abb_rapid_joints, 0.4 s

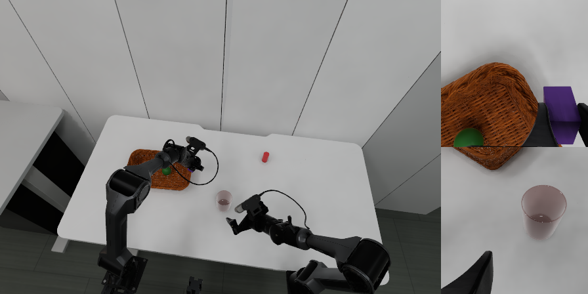R joints 46 78 -20 30 -10 -23, 208 -81 157, 50 52 -69, 64 -76 -11, 100. L joints -20 114 -76 -8 30 12, 429 122 115, 33 -21 -92, -49 -87 2, 29. Camera -122 -8 1079, 56 2 -83, 6 -100 2
T_ROB_R: MoveAbsJ [46.1,78.1,-19.8,30.0,-10.3,-22.9], vmax, fine, tool0;
T_ROB_R: g_MoveTo 99.8;
T_ROB_L: MoveAbsJ [-19.6,114.4,-76.2,-8.2,29.6,12.4], vmax, fine, tool0;
T_ROB_L: g_MoveTo 29.2;

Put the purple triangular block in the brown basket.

T_ROB_R: MoveAbsJ [50.6,93.4,-23.9,33.6,-25.8,-25.3], vmax, fine, tool0;
T_ROB_L: MoveAbsJ [-3.3,109.4,-65.7,-5.0,25.5,5.6], vmax, fine, tool0;
T_ROB_L: g_MoveTo 0.0;
